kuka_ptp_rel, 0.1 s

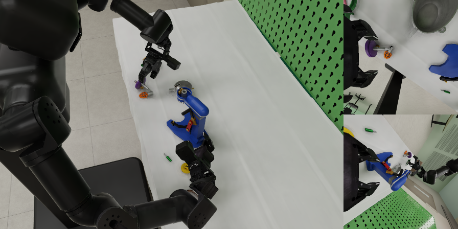R joints -21 -34 32 -61 -8 -45 56, 471 -130 162, 21 94 -28, 83 -3 55, 60. L joints -76 52 -103 -91 52 71 -52, 347 299 86, -40 -21 -89, -65 -61 44, 89. Camera 242 -662 1050, 14 60 -79, 97 -23 0

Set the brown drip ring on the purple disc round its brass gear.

R: GRIP(60.0)
L: PTP_REL {A1 -0.57, A2 -0.29, A3 -1.56, A4 1.08, A5 -1.68, A6 -0.85, A7 -2.37}
L: GRIP(89.9)
